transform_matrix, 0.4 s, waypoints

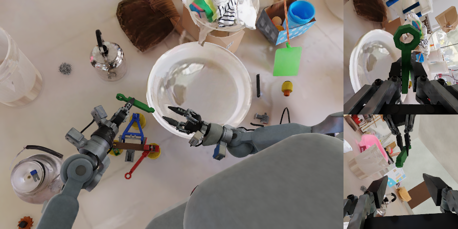R 368 -40 365, 71 66 24, 13 -46 88, 59. L 447 58 410, 59 -72 -37, -11 -52 84, 12. Camera 110 68 1198, 28 -14 -95, -44 -90 0
right matrix: -0.692 0.134 0.709 0.368 0.591 -0.458 0.664 -0.040 0.414 0.879 0.238 0.365; gripper: 0.059
left matrix: 0.802 -0.115 0.586 0.447 0.453 -0.523 -0.722 0.058 0.389 0.845 -0.368 0.410; gripper: 0.012

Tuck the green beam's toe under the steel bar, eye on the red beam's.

right matrix: -0.692 0.134 0.709 0.368 0.591 -0.459 0.664 -0.040 0.414 0.878 0.238 0.365; gripper: 0.060
left matrix: 0.733 -0.437 0.522 0.404 0.242 -0.549 -0.800 0.075 0.636 0.712 -0.297 0.439; gripper: 0.000
